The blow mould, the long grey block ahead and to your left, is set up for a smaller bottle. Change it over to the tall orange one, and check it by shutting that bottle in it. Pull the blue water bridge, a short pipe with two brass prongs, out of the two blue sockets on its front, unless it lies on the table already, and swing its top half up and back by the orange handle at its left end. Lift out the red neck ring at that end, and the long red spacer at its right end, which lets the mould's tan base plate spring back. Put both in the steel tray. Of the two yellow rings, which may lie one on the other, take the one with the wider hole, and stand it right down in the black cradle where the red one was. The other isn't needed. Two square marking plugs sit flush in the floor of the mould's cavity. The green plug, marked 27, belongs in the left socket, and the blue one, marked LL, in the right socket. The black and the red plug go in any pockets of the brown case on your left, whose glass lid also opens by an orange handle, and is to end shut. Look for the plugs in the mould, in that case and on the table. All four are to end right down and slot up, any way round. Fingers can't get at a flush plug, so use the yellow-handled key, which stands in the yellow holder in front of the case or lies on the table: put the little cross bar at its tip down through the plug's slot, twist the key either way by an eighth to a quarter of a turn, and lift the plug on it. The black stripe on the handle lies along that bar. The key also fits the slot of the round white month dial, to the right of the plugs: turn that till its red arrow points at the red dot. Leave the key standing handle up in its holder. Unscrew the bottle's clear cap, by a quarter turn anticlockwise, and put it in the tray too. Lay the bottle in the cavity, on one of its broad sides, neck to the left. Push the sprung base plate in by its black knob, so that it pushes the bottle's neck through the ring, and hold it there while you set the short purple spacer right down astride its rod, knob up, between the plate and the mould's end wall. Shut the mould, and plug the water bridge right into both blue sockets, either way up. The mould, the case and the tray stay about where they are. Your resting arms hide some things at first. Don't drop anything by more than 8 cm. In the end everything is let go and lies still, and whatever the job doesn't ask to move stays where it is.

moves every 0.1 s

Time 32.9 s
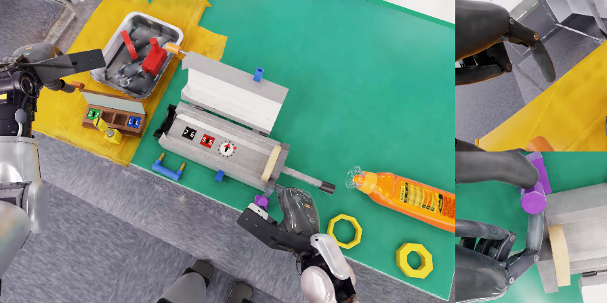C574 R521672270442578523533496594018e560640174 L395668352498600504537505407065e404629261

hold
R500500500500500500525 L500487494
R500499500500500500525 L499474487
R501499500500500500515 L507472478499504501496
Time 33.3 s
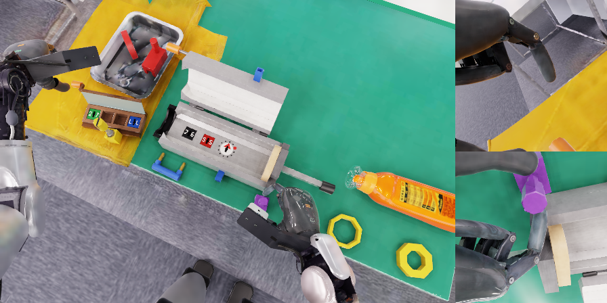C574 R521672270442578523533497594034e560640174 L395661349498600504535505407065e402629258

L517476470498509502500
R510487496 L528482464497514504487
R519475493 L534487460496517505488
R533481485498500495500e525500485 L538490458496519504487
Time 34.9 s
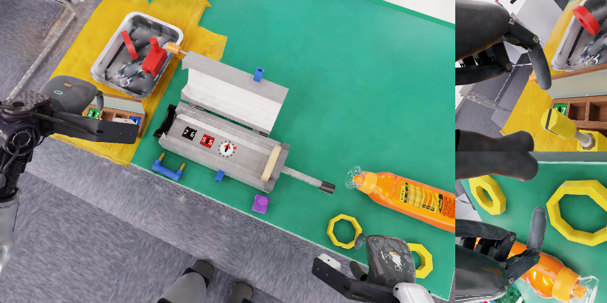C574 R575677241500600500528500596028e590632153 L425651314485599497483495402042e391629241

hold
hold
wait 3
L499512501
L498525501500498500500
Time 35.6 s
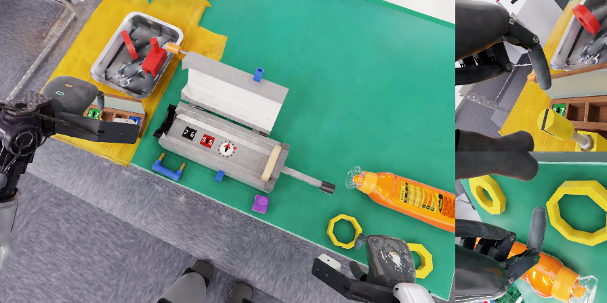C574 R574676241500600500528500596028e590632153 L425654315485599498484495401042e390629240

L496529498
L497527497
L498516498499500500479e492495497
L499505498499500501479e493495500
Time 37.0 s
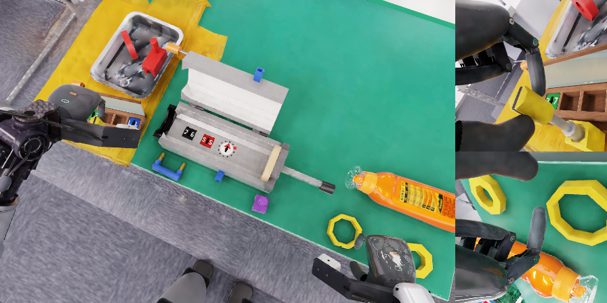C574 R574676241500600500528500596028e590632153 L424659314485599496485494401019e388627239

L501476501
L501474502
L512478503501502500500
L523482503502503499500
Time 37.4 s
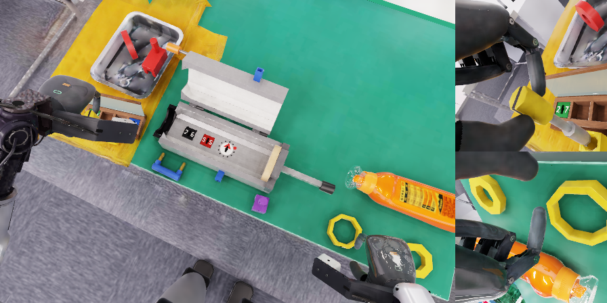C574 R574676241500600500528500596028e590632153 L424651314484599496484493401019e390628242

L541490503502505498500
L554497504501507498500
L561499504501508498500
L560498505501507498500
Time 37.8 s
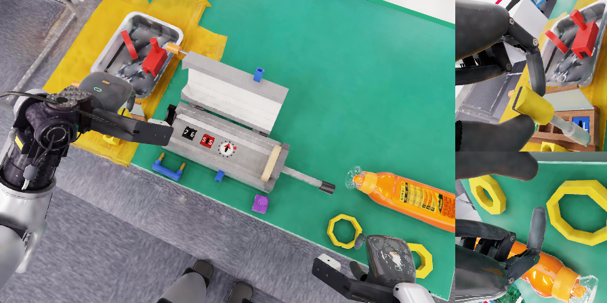C574 R574676241500600500528500596028e590632153 L443650315484599498476494403019e401633249

L561498504501507498500
L561498504501508498500
L555502503501507498500
L549504504501506499500
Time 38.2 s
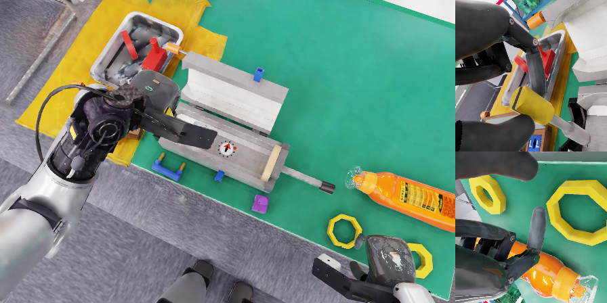C574 R574676241500600500528500596028e590632153 L468652316485599500465494406019e416634257

L530514502501504499500
L515521502e507504493
L502516500e505504491
L503505497
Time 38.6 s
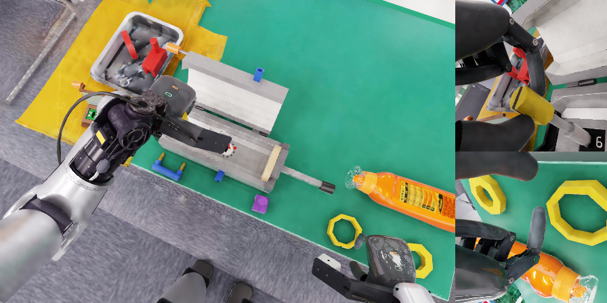C574 R574676241500600500528500596028e590632153 L474658317485599501463495407019e419635257

hold
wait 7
L500501499
L500502498501501500500
L499503498
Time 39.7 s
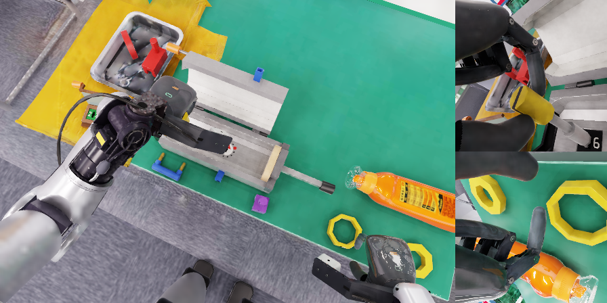C574 R574676241500600500528500596028e590632153 L475658317487599502462497407019e419635256

L498504499
L499504500e505503494
L499505500e506503494
L501505498
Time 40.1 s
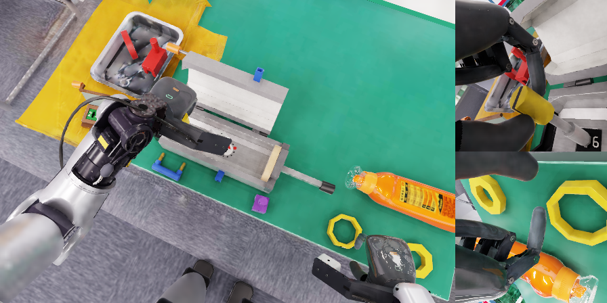C574 R574676241500600500528500596028e590632153 L474659317486599502462497408019e420636255

L499504499
L499504500
L499504500
L499504500
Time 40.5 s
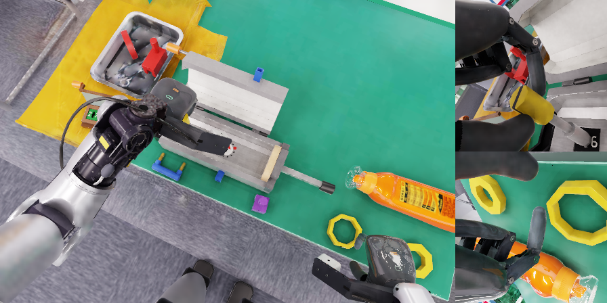C574 R574676241500600500528500596028e590632153 L475660317487599502462497407019e420636254

L499505500
L499505501
L499504501e504502497
L499504500e504502496
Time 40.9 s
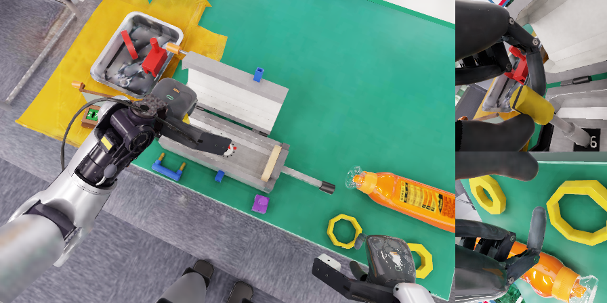C574 R574676241500600500528500596028e590632153 L474661317486599503462497408019e420636254

L501504499
L500503499
L500502499
L499502499
L499502499
L499502499
L499502499
L499502499
L499502499
hold
L499502499500510500500
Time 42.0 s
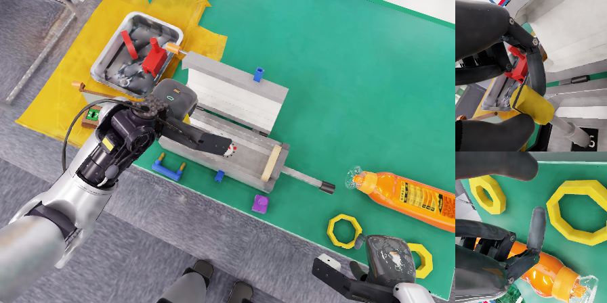C574 R574676241500600500528500596027e590632153 L475662317487599503460498408018e419636255

L499502499500521500500
L497502500500525502500
L497502500499524502500
L497502500499524502500
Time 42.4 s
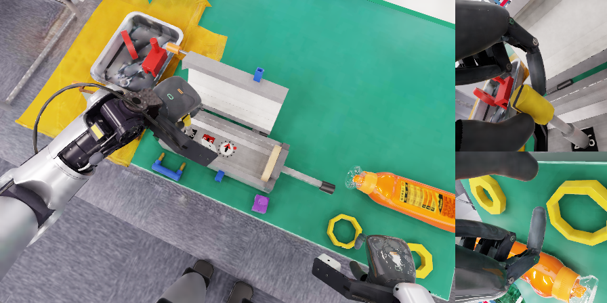C574 R574676241500600500528500596027e590632153 L475662317489599508431498427018e408629264

L497502500500525501500
L497502500500524501500
L497502501500524502500
L497502501500524502500
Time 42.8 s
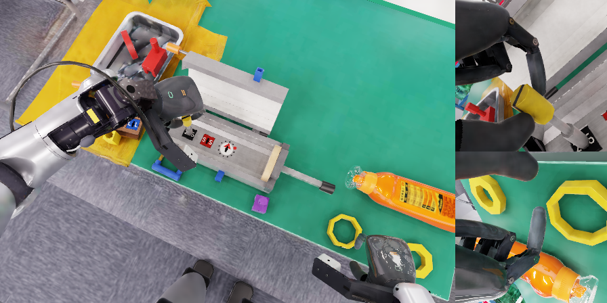C574 R574676241500600500528500596027e590632153 L475662317493599511410498457018e401620273

L497502501500524502500
L497500501500513502500e495479518
L497498502500503502500e494483513
L497493502
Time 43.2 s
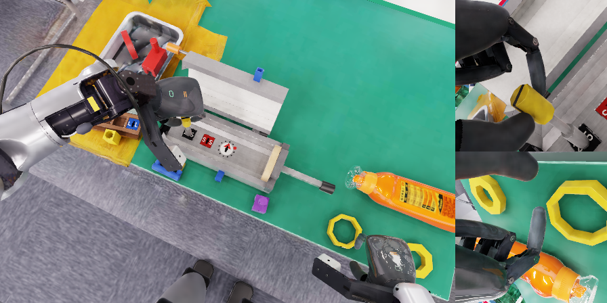C574 R574676241500600500528500596027e590632153 L474662317493599512404497473018e400613278

L499489502
L499486502
L499485503e494486507
L488480505501498500500e485480506
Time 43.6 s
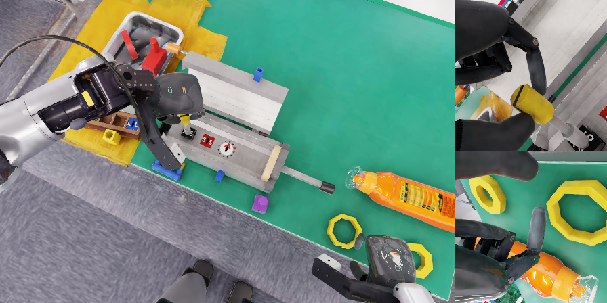C574 R574676241500600500528500596027e590632153 L474658316493599511404496473018e399610280

L477474508501497500500
L458477512501495500500
L445482514501494500500
L436492514501492501500
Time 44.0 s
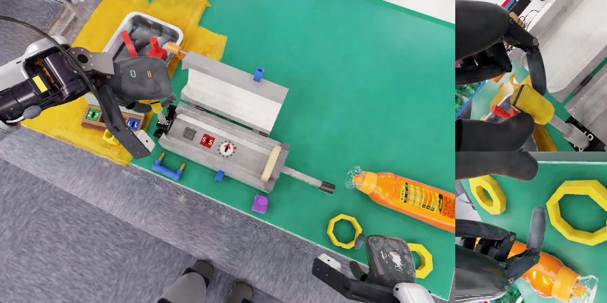C574 R574676241500600500528500596027e590632153 L457648321493599511406498466018e385599277

L435497513501492501500e463464484
L433500513500493502500e468463484
L432499515501492502500
L438499513500492501500
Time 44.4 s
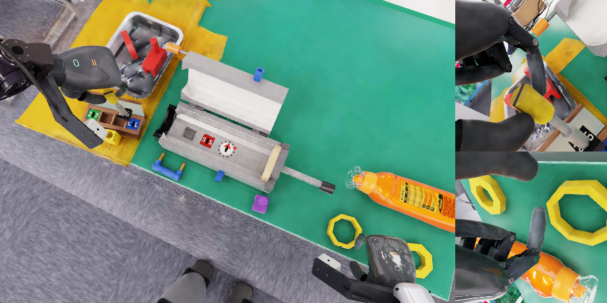C574 R574676241500600500528500596027e590632153 L434648325493599511409498458018e374588271

L440500511500493502500
L462512507500496502500
L481525503
L497519499
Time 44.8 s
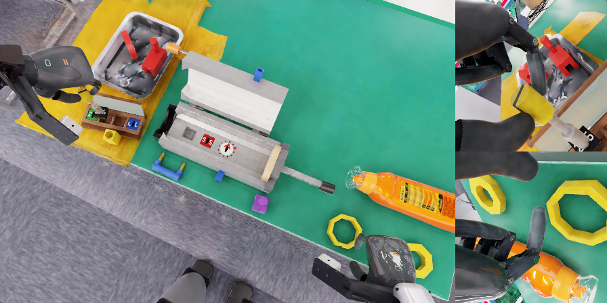C574 R574676241500600500528500596027e590632153 L417653328490599510412496452018e371584269

L501507499
L501500501
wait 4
L500500499501504496500
L499501496501509494500
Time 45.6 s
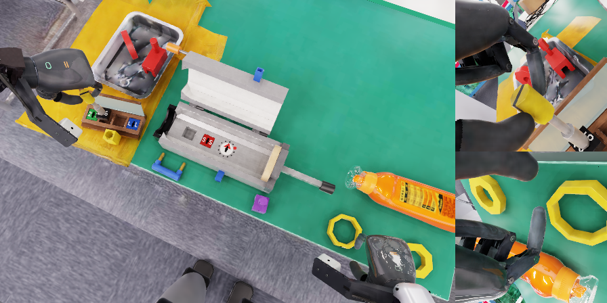C574 R574676241500600500528500596027e590632153 L417654328494599512410500457018e371585269

L497503495500508496500
L499502498500503498500
hold
L501501501
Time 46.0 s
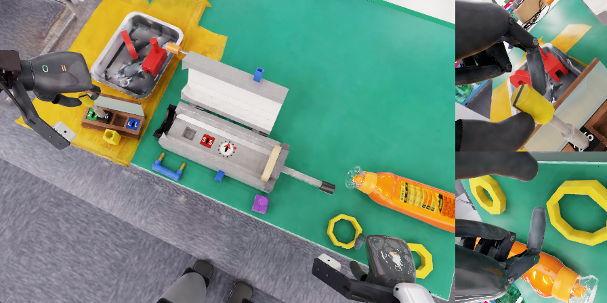C574 R574676241500600500528500596027e590632153 L417655327498599512408502461018e371586269

L500504501
L500504500
L500504500
L500504500
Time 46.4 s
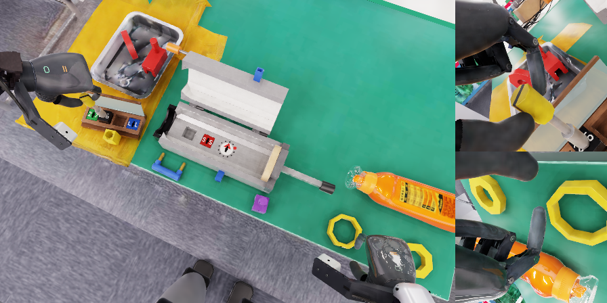C574 R574676241500600500528500596027e590632153 L417656327498599512408503461018e372587269

L501504499
L501504500
L500504501e502498504
L500504501e503497505
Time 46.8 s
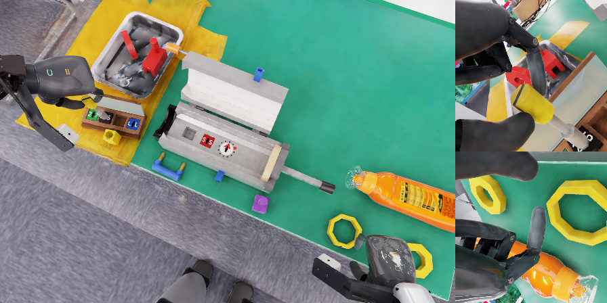C574 R574676241500600500528500596027e590632153 L417658327498599512408503461018e372587270

L500501503
L500501502
L501503501
L500504501
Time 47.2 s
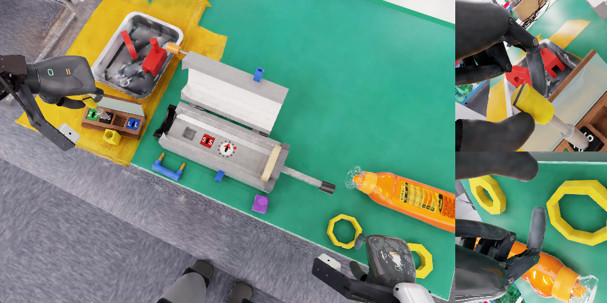C574 R574676241500600500528500596027e590632153 L417659327498599512408503461018e373587270

L500504500
L500503500
L500503500
L500504500
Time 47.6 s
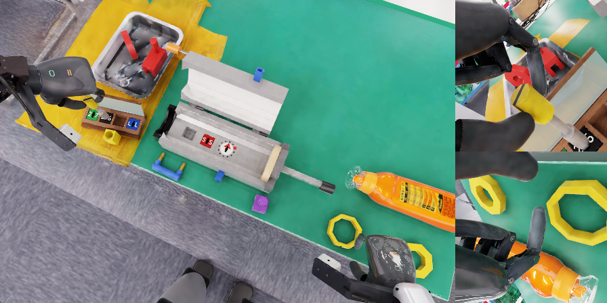C574 R574676241500600500528500596027e590632153 L417660328498599512408503461017e373588271

L500504500
L500503499e502497503
L500500500
L500500500
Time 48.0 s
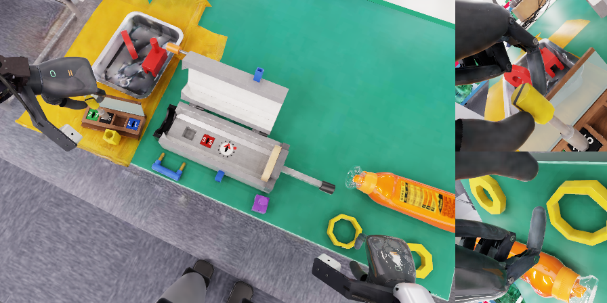C574 R574676241500600500528500596027e590632153 L417661328498599512408503461017e374587271

hold
hold
hold
L500501499500491500500
L500501499500481500500
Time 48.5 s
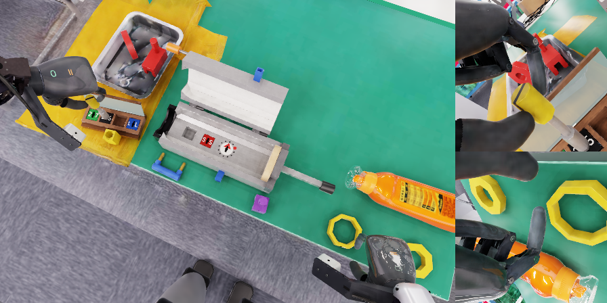C574 R574676241500600500528500596027e590632153 L417661328498599512410503456017e373587271

L499501497500478500500
L499501497500479500500
L499501497500479500500
L499501497499479500500
